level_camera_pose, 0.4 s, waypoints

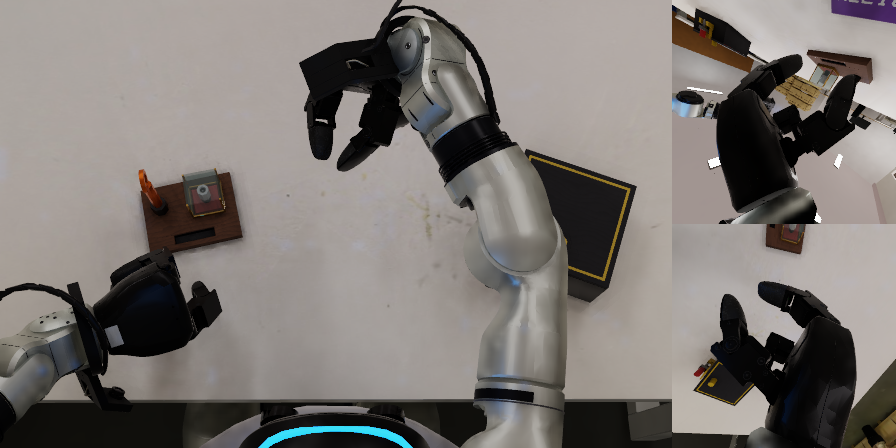R -6 704 327, -24 60 -76, -60 52 60, 25, tips 5 69 131, 3 103 127, -40 44 61. L -190 823 221, -4 81 59, -100 -3 -2, 50, tips -5 -55 133, -6 -113 135, -41 -42 56. Camera 874, -1 94 34, 100 1 0
R498676332476560424440552560025t500500500i500500500m500500500 L452706305496581559400497498050t500500500i500500500m500500500

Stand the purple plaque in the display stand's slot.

R498676332476560424440552560022 L448710295502586551400498508058t500501500
